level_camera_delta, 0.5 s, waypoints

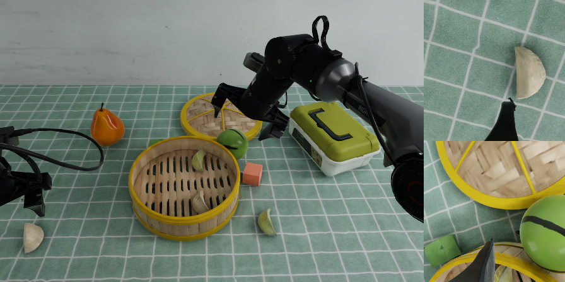R 64 407 500, -25 90 37, 89 36 -27, 99. L -312 422 285, -5 99 15, 96 1 29, 62. Camera 513, 1 68 74, 100 -1 0

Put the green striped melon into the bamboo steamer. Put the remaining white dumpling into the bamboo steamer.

R491569510494500497500 L490560513499491501501
